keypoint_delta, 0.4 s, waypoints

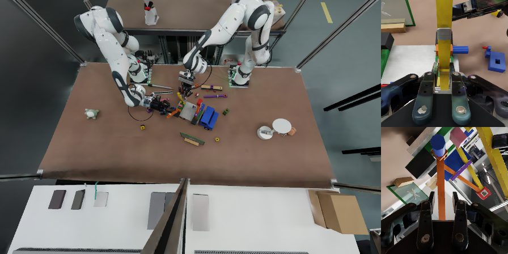R -149 903 443, 95 17 -26, 31 -70 65, 33. L -66 909 559, -34 59 -73, -90 1 44, 16. Camera 1053, 0 95 31, 100 0 0

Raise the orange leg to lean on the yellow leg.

R514508493498504501499506502 L502499502514500493486500507
